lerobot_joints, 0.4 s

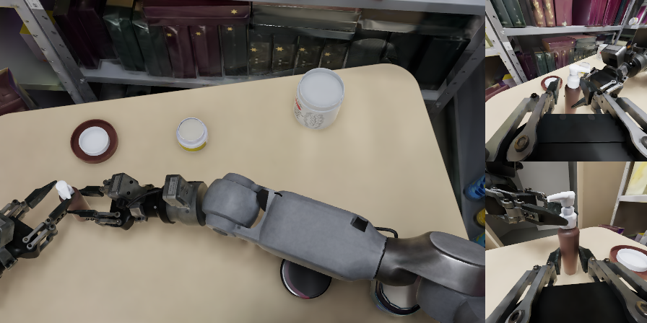R joints -17 88 -53 76 38 -6 -18, 308 416 68, -6 97 -24, 100 6 0, 34. L joints 134 -47 -74 -110 -54 -18 37, 309 422 128, 88 -39 -26, -40 -91 0, 40. Camera 97 78 928, 36 5 -93, 14 -99 0
{"right_j1.pos": -17.5, "right_j2.pos": 88.3, "right_j3.pos": -53.0, "right_j4.pos": 75.9, "right_j5.pos": 38.4, "right_j6.pos": -5.7, "right_j7.pos": -17.6, "right_grip.pos": 39, "left_j1.pos": 133.8, "left_j2.pos": -47.2, "left_j3.pos": -73.6, "left_j4.pos": -110.4, "left_j5.pos": -53.8, "left_j6.pos": -18.2, "left_j7.pos": 36.6, "left_grip.pos": 45}

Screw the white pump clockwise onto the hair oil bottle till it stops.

{"right_j1.pos": -17.5, "right_j2.pos": 88.3, "right_j3.pos": -53.0, "right_j4.pos": 75.9, "right_j5.pos": 38.4, "right_j6.pos": -5.7, "right_j7.pos": -17.5, "right_grip.pos": 23, "left_j1.pos": 135.6, "left_j2.pos": -57.5, "left_j3.pos": -69.3, "left_j4.pos": -125.3, "left_j5.pos": -46.6, "left_j6.pos": -11.1, "left_j7.pos": 13.7, "left_grip.pos": 46}
